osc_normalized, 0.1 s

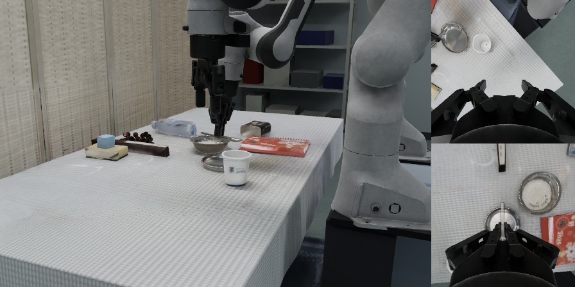R 427 61 103, 13 -1 -99, -6 -100 0, 8. L 339 340 223, 1 0 -100, -70 71 0, 85. Camera -55 1204 399, 38 -89 -26, -92 -40 0

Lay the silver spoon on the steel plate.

[0.000, 0.000, 0.000, 0.000, 0.000, 0.000, 1.00, 0.000, 0.000, 0.000, 0.000, 0.000, 0.000, -0.99]
